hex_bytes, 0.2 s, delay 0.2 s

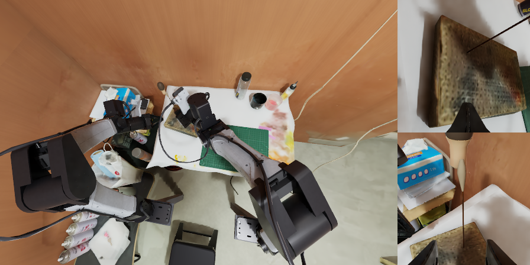R -119 490 304, -64 41 64, 70 -2 71, 39. L -226 574 292, 71 55 43, 69 -66 -30, 0. Camera 643, -7 93 36, 100 7 0

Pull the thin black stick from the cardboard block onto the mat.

7FA7FC94F82581A7E8B2C7F57EE92C7F57EA7FBFFF
